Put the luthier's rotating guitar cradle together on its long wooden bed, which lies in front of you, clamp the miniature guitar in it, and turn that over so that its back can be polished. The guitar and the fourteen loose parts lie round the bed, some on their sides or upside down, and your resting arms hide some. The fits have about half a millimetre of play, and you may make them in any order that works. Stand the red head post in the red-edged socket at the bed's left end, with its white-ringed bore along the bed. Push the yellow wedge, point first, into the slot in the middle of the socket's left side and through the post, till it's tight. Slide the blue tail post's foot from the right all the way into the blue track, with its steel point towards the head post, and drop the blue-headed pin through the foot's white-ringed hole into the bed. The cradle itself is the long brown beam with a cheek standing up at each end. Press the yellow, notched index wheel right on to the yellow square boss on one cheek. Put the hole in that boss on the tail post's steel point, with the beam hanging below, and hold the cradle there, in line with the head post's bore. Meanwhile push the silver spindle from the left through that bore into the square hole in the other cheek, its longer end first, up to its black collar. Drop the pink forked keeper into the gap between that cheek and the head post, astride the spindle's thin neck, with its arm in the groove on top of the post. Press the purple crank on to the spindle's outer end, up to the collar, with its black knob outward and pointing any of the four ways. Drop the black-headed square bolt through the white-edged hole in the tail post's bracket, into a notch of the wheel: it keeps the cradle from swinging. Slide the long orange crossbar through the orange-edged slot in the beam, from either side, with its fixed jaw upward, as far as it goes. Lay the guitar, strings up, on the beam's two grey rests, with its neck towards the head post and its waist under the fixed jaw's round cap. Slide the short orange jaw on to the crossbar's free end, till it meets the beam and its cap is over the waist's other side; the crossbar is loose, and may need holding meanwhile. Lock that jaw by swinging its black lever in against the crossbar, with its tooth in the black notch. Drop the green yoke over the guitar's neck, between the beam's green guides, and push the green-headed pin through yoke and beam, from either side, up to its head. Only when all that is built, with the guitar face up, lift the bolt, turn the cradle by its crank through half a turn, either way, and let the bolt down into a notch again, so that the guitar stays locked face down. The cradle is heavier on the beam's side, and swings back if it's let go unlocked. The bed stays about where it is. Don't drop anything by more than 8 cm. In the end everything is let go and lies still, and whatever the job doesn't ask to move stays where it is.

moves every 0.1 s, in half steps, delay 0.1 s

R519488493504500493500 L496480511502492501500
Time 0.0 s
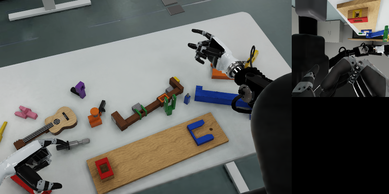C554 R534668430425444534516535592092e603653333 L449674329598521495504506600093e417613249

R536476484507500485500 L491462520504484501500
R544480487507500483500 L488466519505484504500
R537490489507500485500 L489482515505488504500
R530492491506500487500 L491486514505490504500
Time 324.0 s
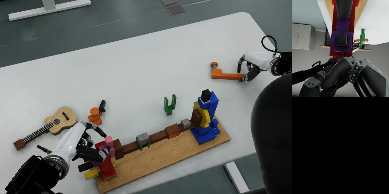C554 R579708427431573501499497600030e613630342 L474670343587537532462508592029e417610253

R494508500
R494508500
R496504501
hold
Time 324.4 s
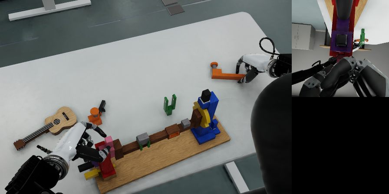C554 R578710426431573501498497600030e612631342 L474670343587537532462508592029e417610253

hold
hold
R500500500500500500471
R500500500500500500471
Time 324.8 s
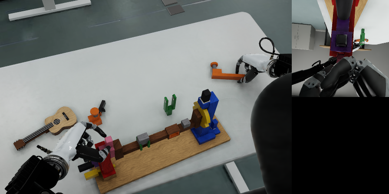C554 R578710427431573501498497600020e612631342 L474670343587537532462508592029e417610253

R500500500500500500494
R500500500500500500494
R500500500500500500494
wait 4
R495490496501498496494 L500500500500500500508
R488480490502494494494 L500500500500500500508
R487474489504492495494 L500500500500500500505
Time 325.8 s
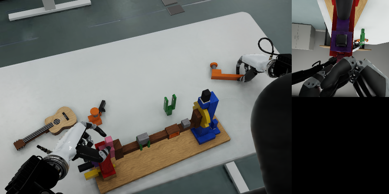C554 R576709425433574499496497600011e613629342 L474670343587537532462508592033e417610253

R490472493506492495494
R495480494503494497493
R494482494503494497493
R488482490504492495493
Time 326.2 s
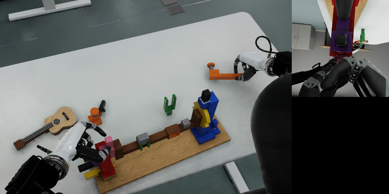C554 R574705423435576498491495599011e615624343 L474670343587537532462508592033e417610253

R483478488504492495493
R485478489504492495493
R483478488504490495493
R485478489504490495493
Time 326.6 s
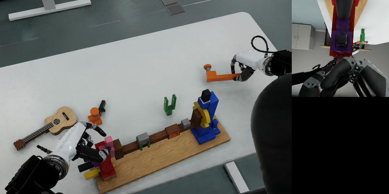C554 R570702420438578495484494599011e616620343 L474670343587537532462508592033e417610253

R487480489503492497493
R488480490504492495493
R487480489504492495493
R483478488506492495493
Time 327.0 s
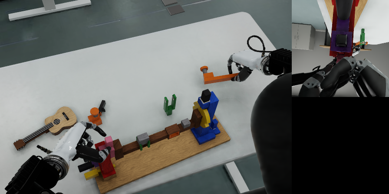C554 R568699418441580493478493597011e617617343 L474670343587537532462508592033e417610253

R483478488504492495493
R483478488504490495493
R485478489504490495493
R485480487503492497493
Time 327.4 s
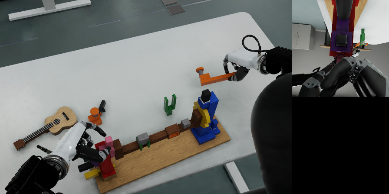C554 R563694414445583491471491595011e617613343 L474670343587537532462508592033e417610253

R492486493503494497493
R492486493503494497493
R488480490503494497493
R485476487503492497493
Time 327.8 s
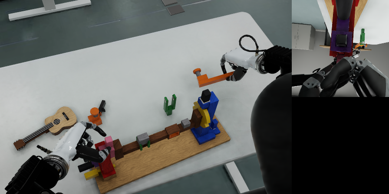C554 R560691412447584490466490593011e618610342 L474670343587537532462508592033e417610253

R487476488504492495493
R487478488504492495493
R487478488504490495493
R487478488504492495493
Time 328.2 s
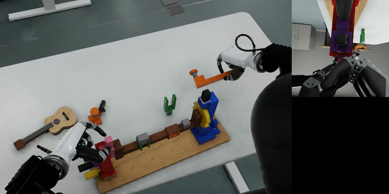C554 R558688409450586488460489591011e618607342 L474670343587537532462508592033e417610253

R488480492503494497493
R488480490503492497493
R489480488504492495493
R487478488504492495493
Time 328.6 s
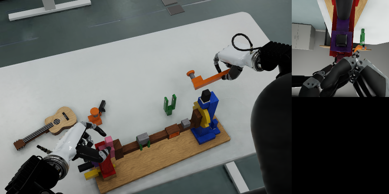C554 R554683407454588487454488588011e618604341 L474670343587537532462508592033e417610253

R485476487503492497493
R487476488501492496493
R487478488504492495493
R485476487504492495493
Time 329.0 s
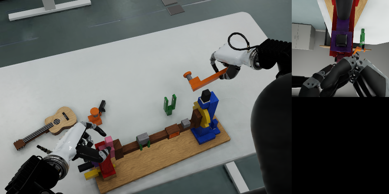C554 R551680404457589486449489585011e618601341 L474670343587537532462508592033e417610253

R488480490503492497493
R488480490503492497493 L498496499499500497500
R488482486502492494493 L496492501497502497500
R485480487504492495493 L493490502494502498500
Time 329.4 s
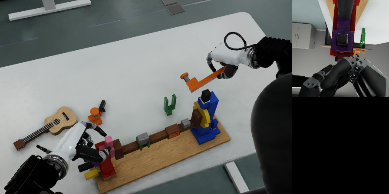C554 R549676401460590485444489582011e617598340 L474669342588536531463510592033e417610253

R483478486504492495493 L493488502495502496500
R484480484504490495493 L493488502497502497500
R481478486504490495493 L491490501496502499500
R484480484504492495493 L493488502496502499500
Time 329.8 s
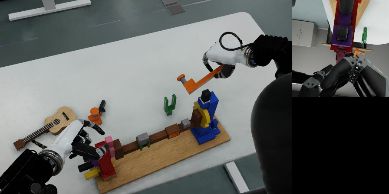C554 R545672398465592485438489578011e616595339 L473667342589535528465515593034e417608252

R485482487504492495493 L493490502497502497500
R485484487502492494493 L499494504495502496500
R484482484504492495493 L506496506493504496500
R480480483503490497493 L512496508493506496500
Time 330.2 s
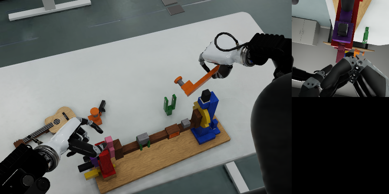C554 R542669395469594485434490575011e615592339 L473666343591534526467518593034e417607252

R480480483503490497493 L512496508493504496500
R481480486504492495493 L512496508493504496500
R481480486504492495493 L515496507493506496500
R480480483504490495493 L514496509494506494500
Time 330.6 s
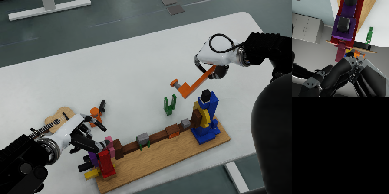C554 R539665392472595485430491570011e614590338 L475665344592532521471525592034e417608254

R483484486504492495493 L510496507495504494500
R483484486504492495493 L511494506495504496500
R482482484504492495493e496496499 L513492504493504496500
R478482483504492495493e496496499 L515488507493504496500
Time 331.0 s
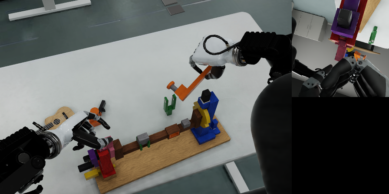C554 R535662389477596485425492566011e612588337 L477664345594529517474530592034e417609257

R482484484503492497493 L513488506493504496500
R482484484504490495493 L513488506493506496500
R480482483504490495493 L513490506493506496500
R478482483504490495493 L514490509495504496500
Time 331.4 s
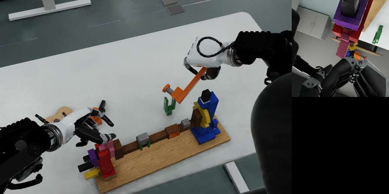C554 R531659385481597486421493561011e611586337 L479661346596527512479536591034e417609260

R483484486504492495493 L513492506495504496500
R484484484504492495493 L511490504495506494500
R484482484504492495493 L510488503494506494500
R482480484504492495493 L511488504493504496500
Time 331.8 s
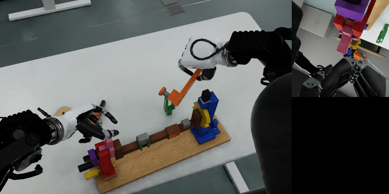C554 R528656382486598487417495556011e608584336 L481659347597524508483541590034e418609263

R483480482504492495493 L511486504495504496500
R481480481504490495493 L512486502495506494500
R481480481504490495493 L510488503494506494500e505486518
R482480484504492495493 L510488503493506496500e505484518
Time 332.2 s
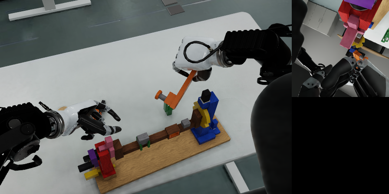C554 R524652378490599489414497551011e606581335 L483658346598520503487547587034e418609265

R485482487503492497493 L510478507499506497500
R485482487503492497493 L511488504495506494500
R485480487504492495493 L511492504494504494500
R484480484504490495493 L511494504494504494500
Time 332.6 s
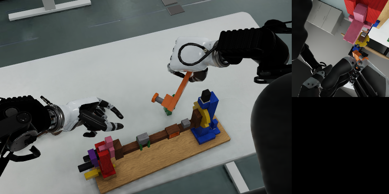C554 R522649375493599489411499546011e604579334 L484654347599517500492549587034e419607268

R484480484504490495493 L512492502494506494500
R484480484504492495493 L510492501494506494500e507486517
R484478484504492495493 L510492501495506494500e507482517
R485478482504492495493 L513484506497506495500
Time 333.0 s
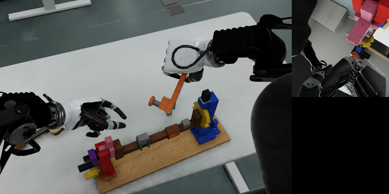C554 R518646372498600491409502541011e602577333 L486653347599512496497554584034e420606271

R487482488503494497493 L511490504497504497500
R487484488503492497493 L506496502495506496500
R486484485504490495493 L503496499493506496500
R485480482504490495493 L502498501491506495500
